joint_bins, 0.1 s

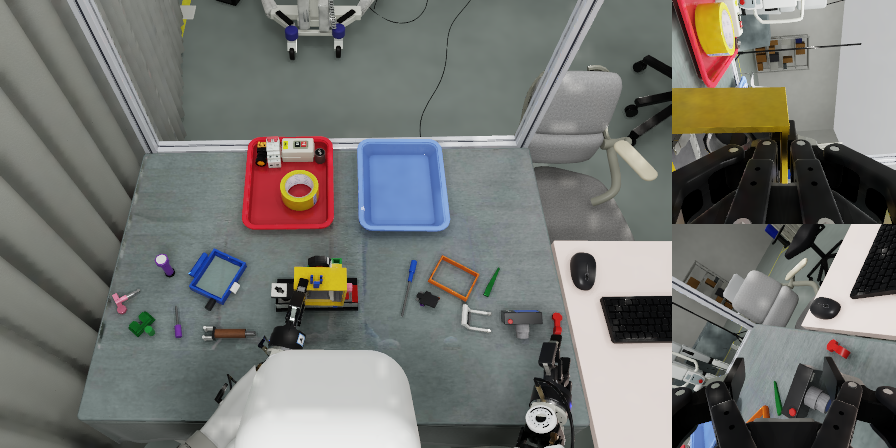R joints 20 -12 -28 -102 12 13 8, 316 -519 163, 86 -43 -26, -46 -45 -77, 72. L joints -9 8 -40 -85 9 -5 27, 461 53 169, 98 -21 2, -3 -7 100, 7. Camera -14 -23 1292, 49 0 -87, 1 -100 0

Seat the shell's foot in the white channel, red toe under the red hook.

128 128 128 128 128 128 128 208 128 127 128 130 128 126 128 0
